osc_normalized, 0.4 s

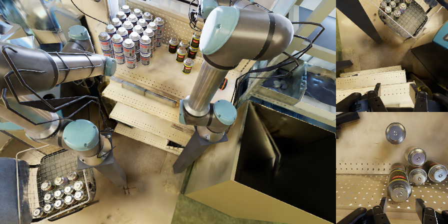R 556 -357 243, 24 -16 -96, 58 82 1, 56. L 378 272 65, 0 0 -100, 65 76 0, 57. Camera -298 107 876, 45 -20 -87, -22 -97 11

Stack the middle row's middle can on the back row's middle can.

[-0.094, 0.442, -0.523, 0.000, 0.000, 0.000, -0.26, 0.000, 0.000, 0.000, 0.000, 0.000, 0.000, -0.29]
